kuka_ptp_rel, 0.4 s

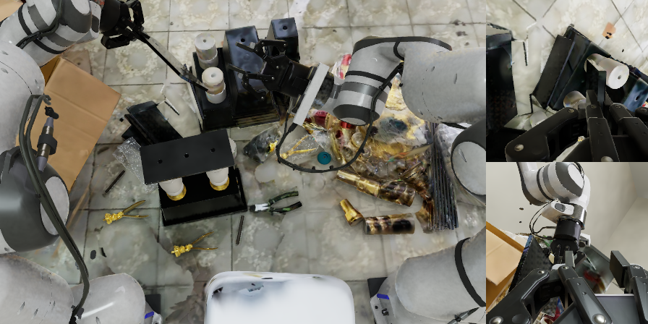R joints -9 15 27 -136 125 91 -18, 508 28 372, 26 89 37, 69 -44 58, 45. L joints 17 8 -19 -112 -29 128 154, 630 247 308, 18 -43 -89, 58 -68 45, 8. Camera -31 41 1134, 36 -1 -93, -7 -100 -2

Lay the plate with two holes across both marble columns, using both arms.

R: GRIP(45.4)
L: PTP_REL {A1 0.84, A2 -0.43, A3 -0.21, A4 0.59, A5 -9.88, A6 0.73, A7 -2.03}
L: GRIP(0.0)
